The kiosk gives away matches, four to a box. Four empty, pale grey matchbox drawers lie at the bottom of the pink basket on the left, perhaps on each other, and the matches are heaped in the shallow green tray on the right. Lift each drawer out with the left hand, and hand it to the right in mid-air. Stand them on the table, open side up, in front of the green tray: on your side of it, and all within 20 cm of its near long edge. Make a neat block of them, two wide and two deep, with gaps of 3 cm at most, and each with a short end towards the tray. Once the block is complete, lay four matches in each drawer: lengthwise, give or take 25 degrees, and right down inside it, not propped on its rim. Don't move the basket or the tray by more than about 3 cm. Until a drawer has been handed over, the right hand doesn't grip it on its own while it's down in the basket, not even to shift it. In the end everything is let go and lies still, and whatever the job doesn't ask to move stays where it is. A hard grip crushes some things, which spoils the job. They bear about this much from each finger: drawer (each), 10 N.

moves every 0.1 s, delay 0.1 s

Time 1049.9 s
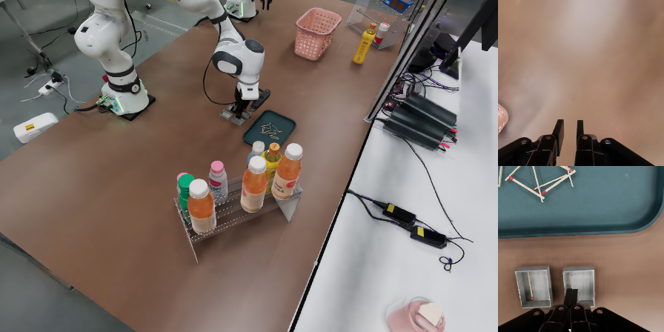C553 R502715478488599508445500417001e428564485 L531649596500600492401499487018e513548717

R499500500500500500506
R500500500500500500495
hold
hold
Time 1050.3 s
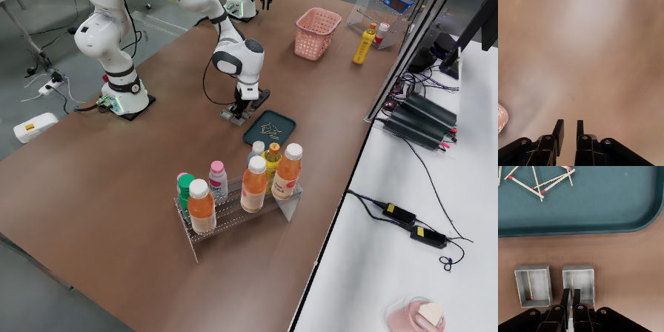C553 R502715478488599508445500417007e428564485 L531649596500600492401499487018e513548717

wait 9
R504482499
R507465498500498500500
R529465490500492497500
R552471483499486494500
R569486476498481493500
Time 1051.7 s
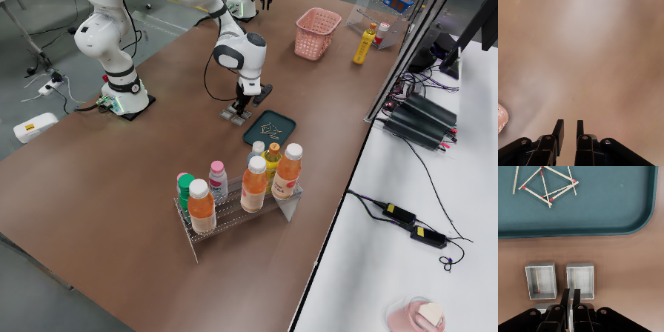C553 R506707477489599508447501415007e425563486 L531649596500600492401499487018e513548717

R577501471497478494500
R580513467496477495500
R583521466496477495500
R573530469496480496500
